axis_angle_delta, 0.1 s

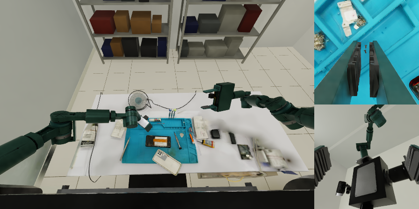R 450 -252 303, -29 94 20, -56 0 -83, 80. L 435 87 25, 15 -13 -98, -65 -76 0, 9. Base. Camera 61 -1 847, 56 0 -83, -1 -100 -1

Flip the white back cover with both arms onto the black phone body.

right position: 0.0 0.0 0.0; rotation: -0.09 -0.77 -0.63 0.1
left position: -0.1 -0.1 0.1; rotation: -0.22 0.35 -0.91 0.2; gripper: 0.9
